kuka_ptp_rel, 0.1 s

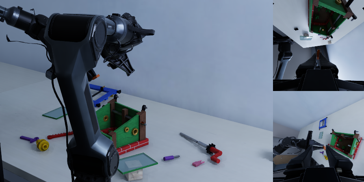R joints 22 72 -51 65 39 -25, 283 -70 298, 45 77 -46, 28 -61 -74, 43. L joints -28 92 -61 -65 45 -74, 285 -2 229, 17 -79 -59, 98 7 19, 9. Camera -577 -894 577, 73 61 -31, 64 -77 0

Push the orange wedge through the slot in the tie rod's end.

R: PTP_REL {A1 -0.02, A2 -0.01, A3 0.04, A4 0.04, A5 0.02, A6 -0.08}
R: GRIP(42.2)
L: PTP_REL {A1 0.53, A2 0.04, A3 -0.37, A4 -0.73, A5 0.42, A6 1.01}
L: GRIP(0.0)
